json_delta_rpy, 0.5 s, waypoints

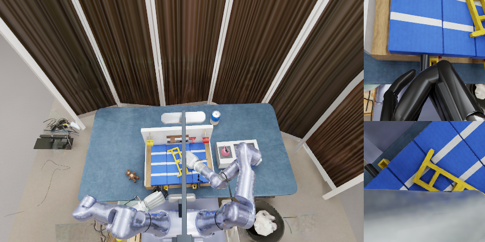R 324 -42 145, -13 12 -98, 65 76 1, 32, tips -18 93 123, -33 119 145, -31 77 88, -46 80 76, -61 81 63. L 190 127 111, 51 -21 -83, 3 -96 26, 30, tips 18 93 114, 42 120 139, 32 81 73, 48 82 65, 64 82 55. Camera -92 9 1389, 51 -2 -86, -3 -100 0

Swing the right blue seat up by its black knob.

{"right": {"position": {"x": -83.1, "y": -52.2, "z": -7.5}, "rotation": {"roll": -4.2, "pitch": -21.2, "yaw": 24.0}, "grip": 0.38, "thumb": {"thumb_x": 0.2, "thumb_y": 0.4, "thumb_z": -0.6}, "index": {"index_x": 0.0, "index_y": -0.7, "index_z": -0.2}, "middle": {"middle_x": 0.1, "middle_y": 0.0, "middle_z": -0.1}, "little": {"little_x": 0.0, "little_y": 0.0, "little_z": -0.1}}, "left": {"position": {"x": 0.2, "y": 0.1, "z": 0.1}, "grip": 0.35, "thumb": {"thumb_x": -0.2, "thumb_y": 0.3, "thumb_z": -0.6}, "middle": {"middle_x": 0.0, "middle_y": 0.0, "middle_z": -0.1}}}
